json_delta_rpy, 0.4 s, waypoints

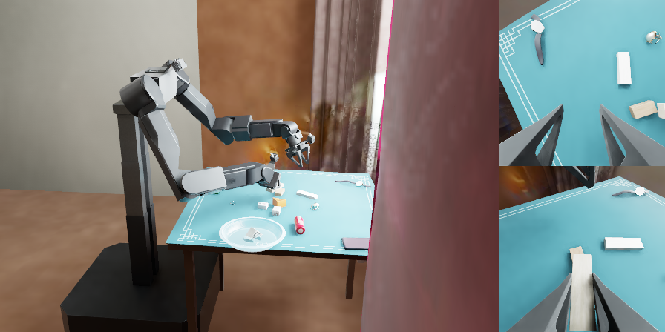R 483 10 59, 39 67 -63, 86 -50 1, 29. L 602 182 100, 43 -26 -87, -53 -85 0, 55. Camera 548 -1832 816, -9 94 -34, 100 10 0

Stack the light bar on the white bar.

{"right": {"position": {"x": 95.2, "y": 17.0, "z": 4.4}, "rotation": {"roll": 0.7, "pitch": -0.2, "yaw": -7.1}, "grip": 0.19}, "left": {"grip": 0.56}}
